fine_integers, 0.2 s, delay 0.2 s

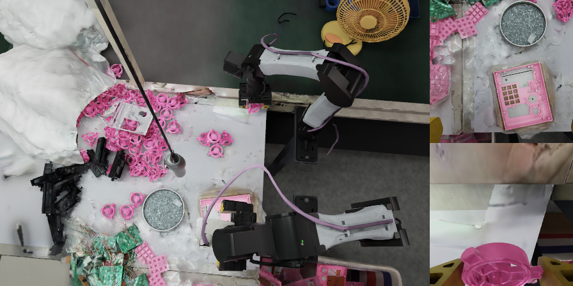R 193 -232 62, -9 18 -98, -99 -6 8, 52. L 275 203 310, 46 -1 -89, 1 -100 2, 94. Camera 295 203 1088, 2 -27 -96, -100 -8 0
19265,-23166,6174,-22259,21042,2953,5154,27472,20278,31023,30378,168,7418,9440

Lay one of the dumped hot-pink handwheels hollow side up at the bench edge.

19132,-24301,3801,-21294,21004,1825,4086,27468,20278,31022,30378,170,7416,9440
